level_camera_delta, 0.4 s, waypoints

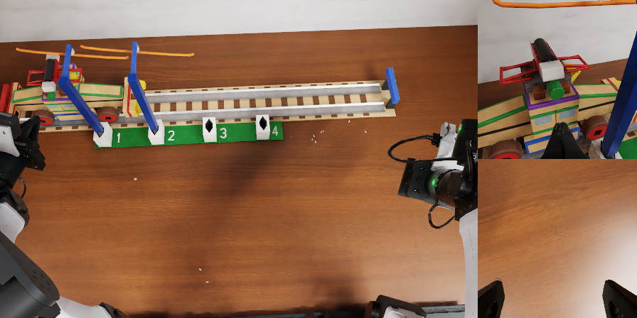R 346 708 236, 11 92 36, 96 0 -29, 68. L -417 719 372, 22 19 96, 97 -1 -22, 0. Camera 899, 0 93 37, 100 0 0

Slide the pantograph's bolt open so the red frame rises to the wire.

R500500500500500500501 L502512517502510499500
